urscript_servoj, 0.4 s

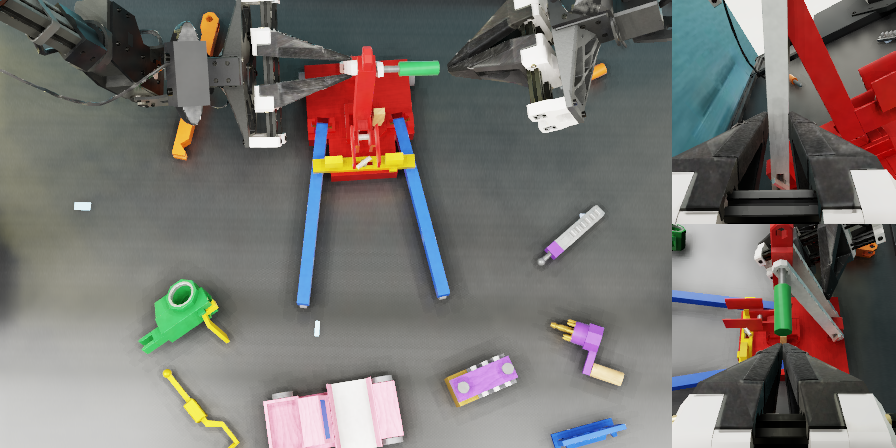R joints -41 -6 45 86 43 -116, 181 -104 152, -7 86 -50, 100 8 0, 0. L joints 40 38 34 39 -81 18, 209 6 88, 2 -100 8, -88 -5 -47, 12. Camera -149 -10 780, 27 2 -96, 3 -100 -1
servoj([-0.7223, -0.1101, 0.7822, 1.4967, 0.7518, -2.0270]) # right
rq_move(255) # right
servoj([0.6904, 0.6680, 0.6006, 0.6822, -1.4188, 0.3198]) # left
rq_move(201) # left

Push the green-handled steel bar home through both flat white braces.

servoj([-0.7204, -0.1065, 0.7803, 1.4990, 0.7543, -2.0291]) # right
servoj([0.6981, 0.6757, 0.5943, 0.6981, -1.4329, 0.3322]) # left
rq_move(255) # left
